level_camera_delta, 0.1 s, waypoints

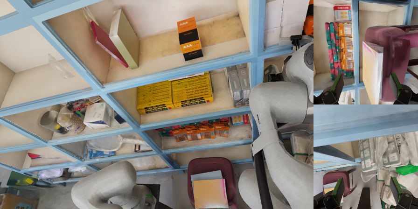R 215 722 484, 4 88 48, 99 3 -13, 87. L -116 1346 166, 7 26 96, 4 96 -26, 88. Camera 1006, -28 79 54, 94 33 0

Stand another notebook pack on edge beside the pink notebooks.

R500500500500500500501 L489501500499495506499
